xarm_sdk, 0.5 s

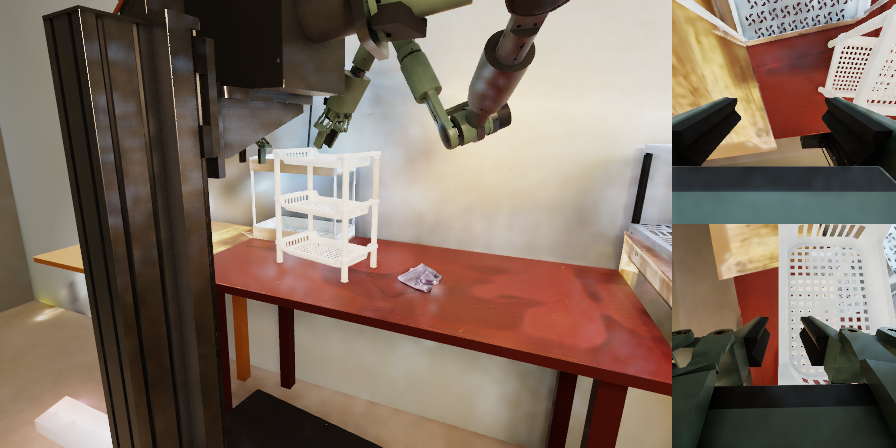R 325 101 385, 5 52 -85, 100 -9 1, 33. L 401 443 302, -3 -1 -100, -3 -100 1, 75. Camera -568 -495 429, 82 51 -24, 53 -85 1
right.set_servo_cartesian([325.0, 101.1, 384.5, 179.6, -31.7, 85.0])
right.set_gripper_position(368)
left.set_servo_cartesian([401.2, 443.5, 302.1, 179.3, 2.0, -2.0])
left.set_gripper_position(850)

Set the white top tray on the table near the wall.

right.set_servo_cartesian([327.8, 123.5, 345.7, 180.0, -31.6, 84.8])
right.set_gripper_position(0)
left.set_servo_cartesian([401.1, 443.5, 302.0, 179.2, 2.0, -1.9])
